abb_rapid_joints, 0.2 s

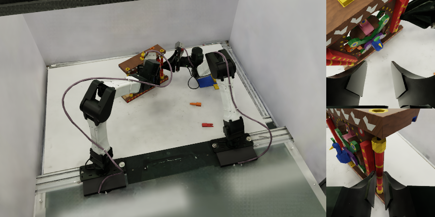R joints 8 131 72 64 -64 4, 495 -88 126, 32 95 3, 95 -32 0, 13. L joints -47 98 68 -4 -29 -19, 372 13 160, 84 -19 -51, -23 -97 0, 50. Camera -595 162 1148, 61 -14 -78, -22 -98 0
T_ROB_R: MoveAbsJ [7.6,131.2,71.9,63.8,-63.8,4.4], vmax, fine, tool0;
T_ROB_R: g_MoveTo 12.8;
T_ROB_L: MoveAbsJ [-47.4,98.3,67.7,-4.4,-28.7,-18.5], vmax, fine, tool0;
T_ROB_L: g_MoveTo 49.9;

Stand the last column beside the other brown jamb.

T_ROB_R: MoveAbsJ [7.6,131.5,71.3,64.7,-63.3,4.6], vmax, fine, tool0;
T_ROB_R: g_MoveTo 30.3;
T_ROB_L: g_MoveTo 50.0;
